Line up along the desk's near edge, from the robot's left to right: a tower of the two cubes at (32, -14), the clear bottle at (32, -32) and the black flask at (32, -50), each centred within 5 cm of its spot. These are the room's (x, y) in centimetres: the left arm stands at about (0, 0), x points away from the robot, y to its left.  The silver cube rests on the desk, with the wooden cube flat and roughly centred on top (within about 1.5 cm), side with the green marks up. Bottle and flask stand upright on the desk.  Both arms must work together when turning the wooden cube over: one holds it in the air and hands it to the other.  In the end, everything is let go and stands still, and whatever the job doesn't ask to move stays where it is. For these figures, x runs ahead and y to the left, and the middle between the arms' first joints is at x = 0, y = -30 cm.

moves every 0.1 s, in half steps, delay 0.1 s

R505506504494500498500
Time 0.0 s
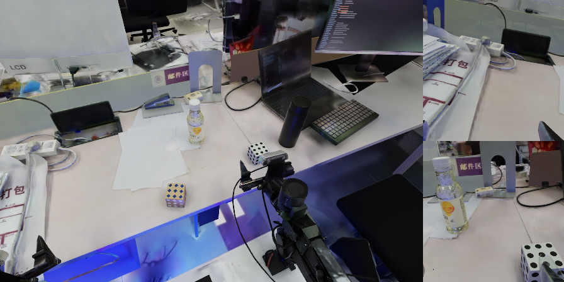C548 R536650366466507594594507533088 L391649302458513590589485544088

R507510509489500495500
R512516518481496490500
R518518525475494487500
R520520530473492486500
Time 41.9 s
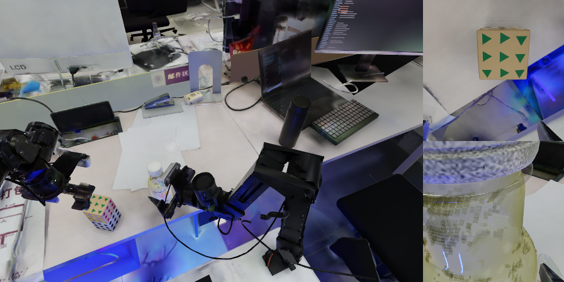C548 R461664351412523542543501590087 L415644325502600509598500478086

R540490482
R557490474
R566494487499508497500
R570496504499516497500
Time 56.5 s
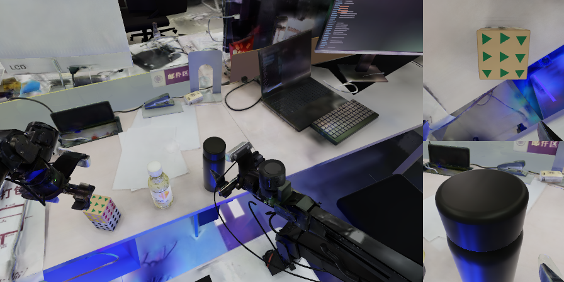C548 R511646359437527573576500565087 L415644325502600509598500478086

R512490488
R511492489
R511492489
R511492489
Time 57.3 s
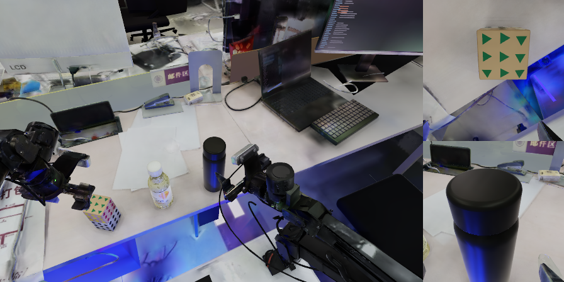C548 R514644355437528573576500565087 L415644325502600509598500478086

R502496501
R500494500
R500496500
hold
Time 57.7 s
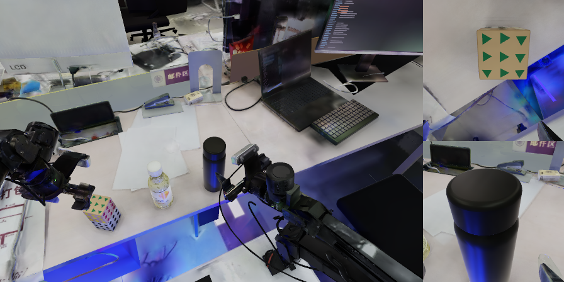C548 R514644355438528573576500565087 L415644325502600509598500478086

hold
hold
hold
hold
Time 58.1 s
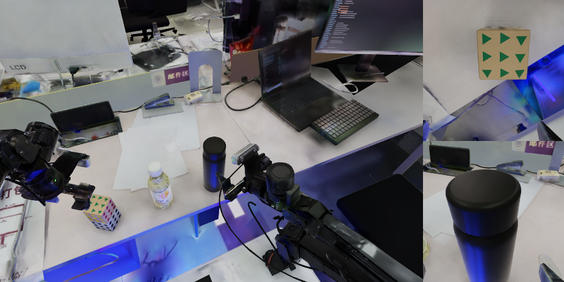C548 R515644355438528573576500565087 L415644325502600509598500478086

hold
hold
hold
hold
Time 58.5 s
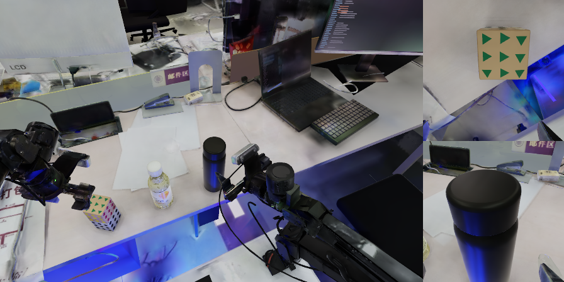C548 R515644355438528573576500565087 L415644325502600509598500478086

hold
hold
hold
hold
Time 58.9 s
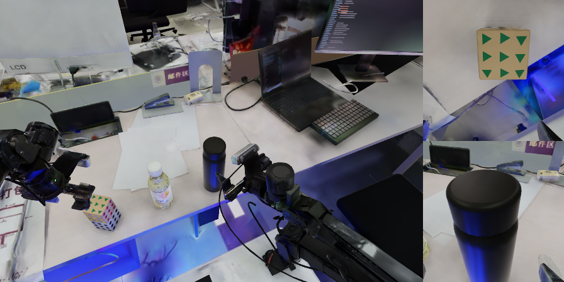C548 R515644355438528573576500565087 L415644325502600509598500478086

done
